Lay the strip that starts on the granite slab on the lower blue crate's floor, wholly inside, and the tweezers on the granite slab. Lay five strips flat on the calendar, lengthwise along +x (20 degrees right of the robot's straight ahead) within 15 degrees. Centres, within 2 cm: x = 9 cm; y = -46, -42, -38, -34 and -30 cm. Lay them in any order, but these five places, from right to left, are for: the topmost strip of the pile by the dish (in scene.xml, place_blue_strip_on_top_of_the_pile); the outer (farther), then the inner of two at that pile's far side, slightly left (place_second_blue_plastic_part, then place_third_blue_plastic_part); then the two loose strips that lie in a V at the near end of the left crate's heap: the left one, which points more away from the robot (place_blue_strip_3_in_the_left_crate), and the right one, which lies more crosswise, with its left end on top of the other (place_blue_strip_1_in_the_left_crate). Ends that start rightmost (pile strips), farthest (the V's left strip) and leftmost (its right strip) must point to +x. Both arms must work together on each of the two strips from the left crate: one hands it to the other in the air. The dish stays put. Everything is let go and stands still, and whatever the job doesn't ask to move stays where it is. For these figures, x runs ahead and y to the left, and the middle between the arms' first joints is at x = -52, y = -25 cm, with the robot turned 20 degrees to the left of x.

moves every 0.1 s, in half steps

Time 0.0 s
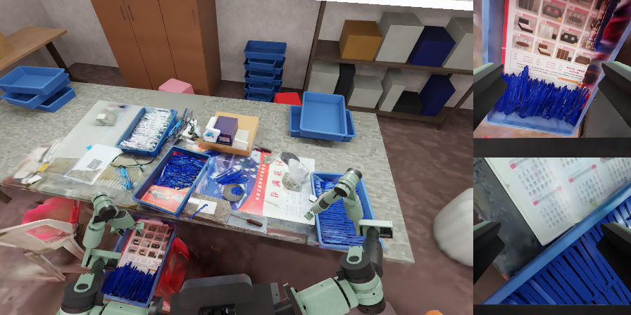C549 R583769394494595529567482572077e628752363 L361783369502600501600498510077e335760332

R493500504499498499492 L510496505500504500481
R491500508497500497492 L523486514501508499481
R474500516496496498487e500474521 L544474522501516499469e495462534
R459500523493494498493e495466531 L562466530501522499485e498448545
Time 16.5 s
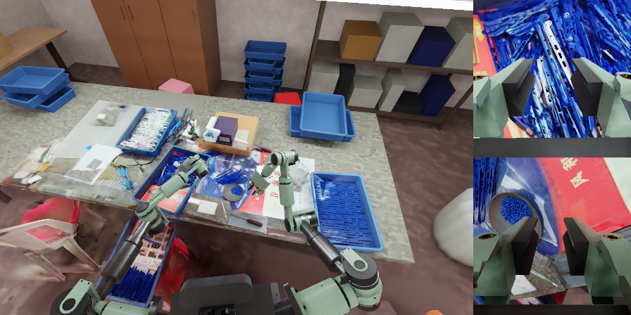C549 R510773424473595515564529429023e553752368 L402780460453581536554493584034e398720366

L469512520500498500491
L472516517500500500494
L474518516
L481522512
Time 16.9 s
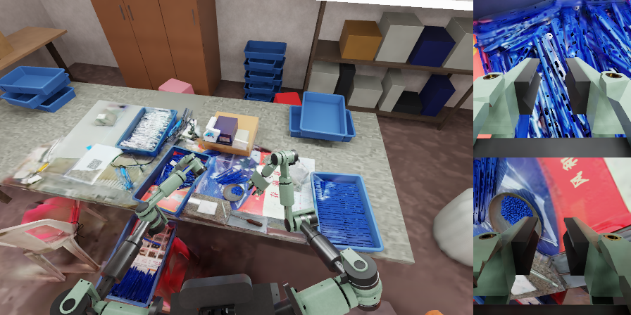C549 R510773424473595515564529429023e553752368 L395783465453580536553493584023e398720366

L487526506
L493520504
L497512503e510496499
L499506501
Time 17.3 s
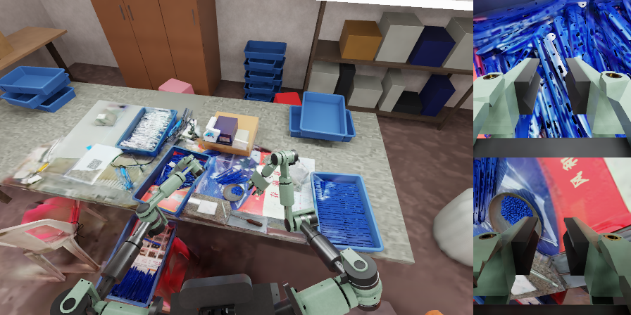C549 R510773424473595515564529429023e553752368 L393787465453581536553493584023e399721366

hold
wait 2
L501502499
L500504497
L499504499
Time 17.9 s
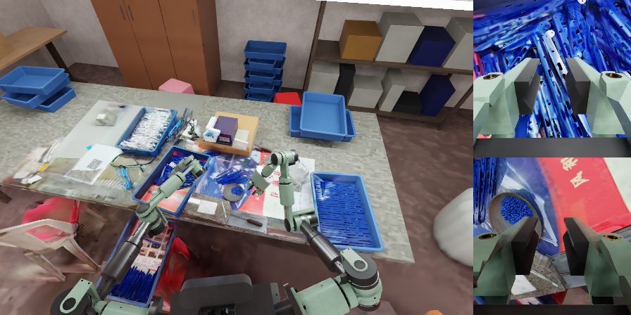C549 R510773424473595515564529429023e553752368 L393787465453581536553493584023e398721366

L497506497e503498500
L500504497
L500504497499498499500e503498500
L500506497
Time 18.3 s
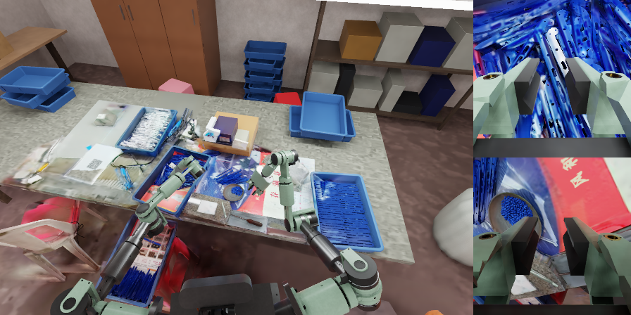C549 R510773424473595515564529429023e553752368 L393789464453581535553494585023e398722366

L500504500
L500504500
L500506500
L501506499
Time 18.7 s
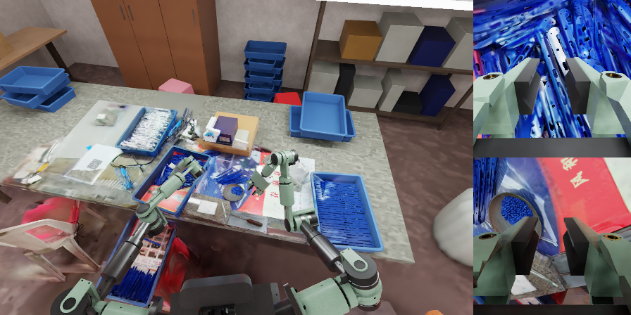C549 R510773424473595515564529429023e553752368 L392789465453581535552493585023e398722366

L501506499
L499506499
L500506500
L500506500
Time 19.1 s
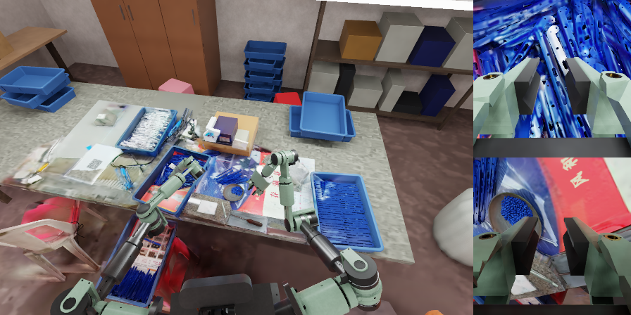C549 R510773424473595515564529429023e553752368 L392790465453581535552493585023e399722365

L501504499
L500504500
L500506500
L501506499
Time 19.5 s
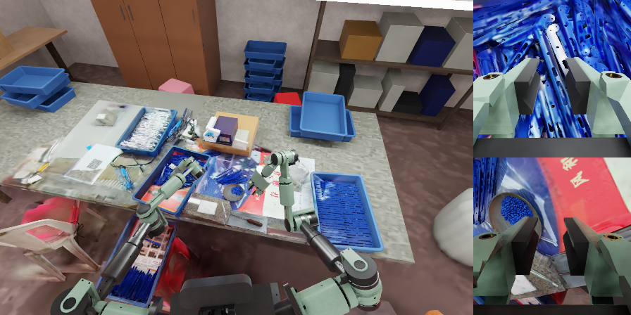C549 R510773424473595515564529429023e553752368 L392791465453581535552493585023e399722365

L501506499
L500500500
L500500500
hold
hold
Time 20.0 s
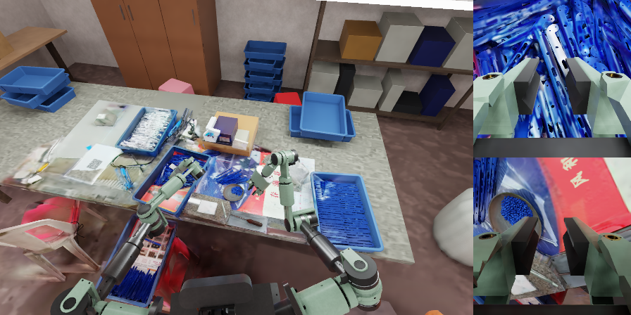C549 R510773424473595515564529429023e553752368 L392791465453581536553493585024e399722365

L500502500500500500476
L500502500500500500476
L501502499500500500487
L501502499500500500490
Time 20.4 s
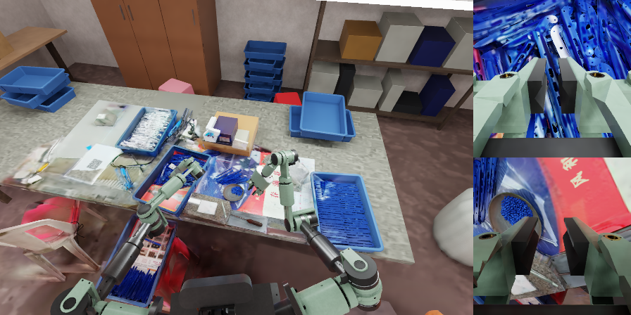C549 R510773424473595515564529429023e553752368 L392791465452580536553494585010e399722365

L500502500500500500490
L500502500500500500490
L503494500
L503488500
L501482499
L500476500
L497476500
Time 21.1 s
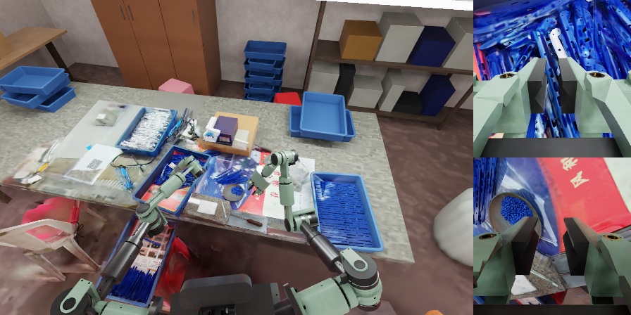C549 R510773424473595515564529429023e553752368 L392788465453581535553494585010e398721366

L500480500
L500490500
hold
hold
